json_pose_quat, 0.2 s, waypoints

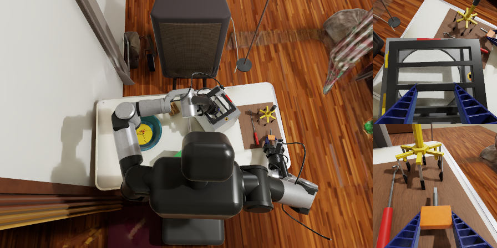R 314 -485 54, 93 -6 -37, -7 -100 0, 44. L 422 -112 303, 32 -56 -77, -81 -58 8, 54. Camera -45 28 1403, 31 1 -95, 2 -100 -1
{"right": {"position": [0.314, -0.485, 0.054], "rotation": [0.018, 0.828, -0.028, 0.560], "gripper": 0.044}, "left": {"position": [0.422, -0.112, 0.303], "rotation": [0.188, 0.841, -0.420, 0.284], "gripper": 0.054}}

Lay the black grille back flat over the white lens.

{"right": {"gripper": 0.000}, "left": {"position": [0.428, -0.119, 0.298], "rotation": [0.189, 0.842, -0.418, 0.284], "gripper": 0.013}}
